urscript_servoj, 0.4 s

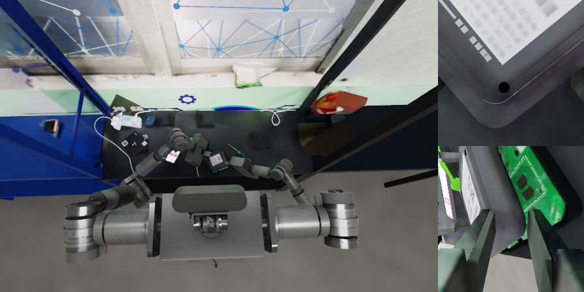R joints 102 -67 -120 -109 50 62 59, 306 -83 57, 34 68 -65, -27 -59 -76, 19. L joints -106 -95 144 -98 -34 91 48, 351 22 21, -16 -47 -87, -95 33 0, 76. Camera -10 -11 1280, 33 -2 -95, -3 -100 1
servoj([1.7814, -1.1658, -2.0950, -1.9095, 0.8771, 1.0866, 1.0319]) # right
rq_move(195) # right
servoj([-1.8475, -1.6550, 2.5087, -1.7020, -0.5857, 1.5851, 0.8329]) # left
rq_move(14) # left

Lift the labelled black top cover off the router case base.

servoj([1.7203, -1.0959, -2.1397, -1.8136, 1.0705, 0.8134, 0.8498]) # right
rq_move(219) # right
servoj([-1.8478, -1.6536, 2.5064, -1.6976, -0.5918, 1.5808, 0.8448]) # left
rq_move(22) # left
